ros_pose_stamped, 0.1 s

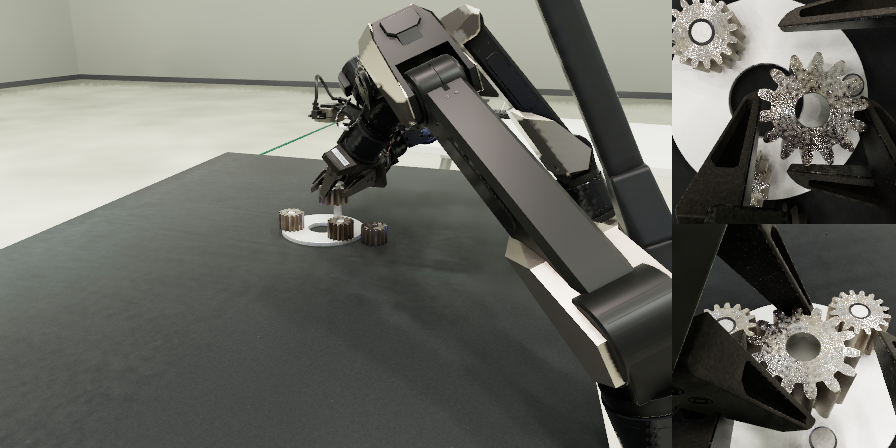R 381 -107 69, 31 93 -21, 95 -32 0, 66. L 378 -105 71, 56 -22 -80, -38 -93 -1, 50. Camera 99 760 332, 29 -90 -34, -95 -30 0
right_pose: {position: {x: 0.3814, y: -0.1075, z: 0.0694}, orientation: {x: -0.632, y: -0.456, z: -0.509, w: 0.365}}
right_gripper: {position: 0.0658}
left_pose: {position: {x: 0.3782, y: -0.1050, z: 0.0715}, orientation: {x: 0.929, y: -0.184, z: 0.314, w: 0.059}}
left_gripper: {position: 0.0500}

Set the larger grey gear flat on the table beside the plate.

right_pose: {position: {x: 0.3805, y: -0.1078, z: 0.0658}, orientation: {x: -0.637, y: -0.456, z: -0.504, w: 0.363}}
right_gripper: {position: 0.0662}
left_pose: {position: {x: 0.3793, y: -0.1054, z: 0.0763}, orientation: {x: 0.928, y: -0.180, z: 0.322, w: 0.063}}
left_gripper: {position: 0.0075}
